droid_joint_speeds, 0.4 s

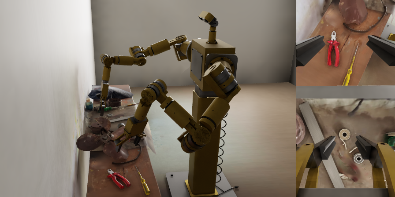R joints -21 78 62 -33 27 88 11, 634 -245 50, 17 2 -99, 13 -99 0, 49. L joints 41 39 -74 -93 -75 101 23, 486 460 153, 24 -44 -86, -87 -50 1, 90. Camera 522 1772 886, -10 -93 -34, -99 11 0

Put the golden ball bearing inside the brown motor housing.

[0.04, 0.10, 0.07, 0.43, -0.09, -0.36, -0.12, 0.48, 0.00, 0.00, 0.00, 0.00, 0.00, 0.00, 0.00, 0.00]
